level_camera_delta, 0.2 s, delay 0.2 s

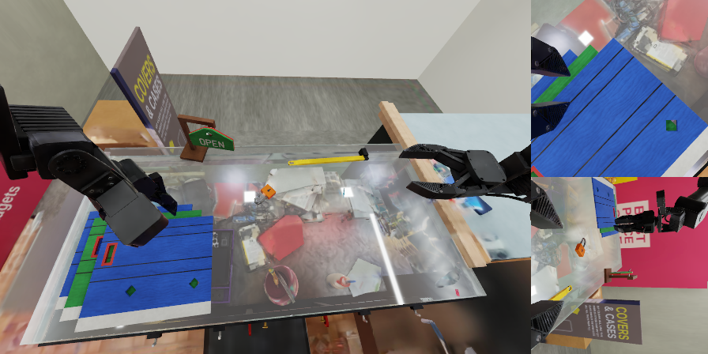R 341 340 234, -97 21 15, 16 1 99, 80. L -198 423 137, 8 100 0, -66 5 -75, 30. Camera 656, 6 86 50, 100 -7 0

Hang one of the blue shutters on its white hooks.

R500500500500500500501 L445499481501533503499
